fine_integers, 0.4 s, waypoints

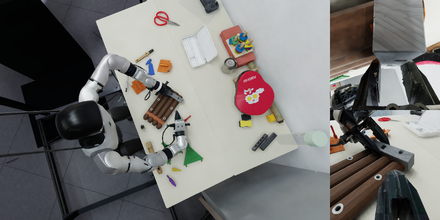R 363 -27 63, 25 95 -17, 97 -25 0, 0. L 376 88 43, 60 -46 -66, 78 52 34, 24. Camera 240 -160 1040, 7 17 -98, 93 -37 0
36287,-2686,6299,-15360,-11844,-12883,0,37607,8763,4342,12306,19321,-948,2371

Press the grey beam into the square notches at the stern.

36289,-2678,6310,-15356,-11842,-12885,0,37202,8821,3923,12059,20049,-2186,1128
